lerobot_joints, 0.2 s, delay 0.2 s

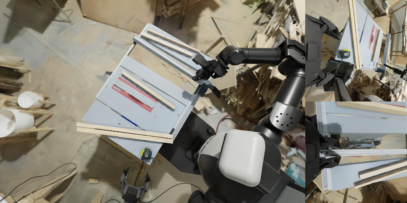R joints -75 -83 80 -118 -135 51 -54, 380 -339 50, 26 -1 -96, 7 -100 3, 30. L joints 48 52 61 -138 23 40 -79, 285 343 144, 26 -59 -76, -92 -39 0, 92. Camera 389 102 1023, 10 -12 -99, -76 -65 0
{"right_j1.pos": -74.9, "right_j2.pos": -82.8, "right_j3.pos": 80.0, "right_j4.pos": -117.7, "right_j5.pos": -134.9, "right_j6.pos": 51.4, "right_j7.pos": -54.1, "right_grip.pos": 32, "left_j1.pos": 48.4, "left_j2.pos": 51.9, "left_j3.pos": 60.8, "left_j4.pos": -138.2, "left_j5.pos": 23.3, "left_j6.pos": 40.2, "left_j7.pos": -79.3, "left_grip.pos": 100}

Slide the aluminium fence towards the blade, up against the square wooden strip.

{"right_j1.pos": -73.1, "right_j2.pos": -73.6, "right_j3.pos": 81.7, "right_j4.pos": -126.9, "right_j5.pos": -141.7, "right_j6.pos": 37.4, "right_j7.pos": -67.4, "right_grip.pos": 0, "left_j1.pos": 48.4, "left_j2.pos": 51.9, "left_j3.pos": 60.8, "left_j4.pos": -138.2, "left_j5.pos": 23.3, "left_j6.pos": 40.2, "left_j7.pos": -79.3, "left_grip.pos": 100}
